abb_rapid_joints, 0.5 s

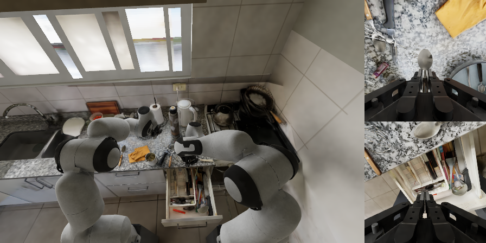R joints 10 7 18 -136 15 132 -8, 385 -57 327, -26 13 -96, -36 -93 -2, 1. L joints 3 22 -14 -117 10 151 132, 635 185 340, 21 -4 -98, 25 97 1, 9. Camera -67 -49 1268, 67 3 -75, 1 -100 -3
T_ROB_R: MoveAbsJ [9.9,7.2,17.8,-136.2,15.5,131.5,-7.9], vmax, fine, tool0;
T_ROB_R: g_MoveTo 1.1;
T_ROB_L: MoveAbsJ [2.8,22.5,-13.6,-117.2,9.9,150.8,132.0], vmax, fine, tool0;
T_ROB_L: g_MoveTo 9.3;

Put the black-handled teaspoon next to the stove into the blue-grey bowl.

T_ROB_R: MoveAbsJ [15.5,-2.1,22.6,-152.5,19.4,143.2,-10.9], vmax, fine, tool0;
T_ROB_R: g_MoveTo 0.0;
T_ROB_L: MoveAbsJ [3.3,36.1,-9.3,-98.3,9.3,145.4,127.7], vmax, fine, tool0;
T_ROB_L: g_MoveTo 0.0;
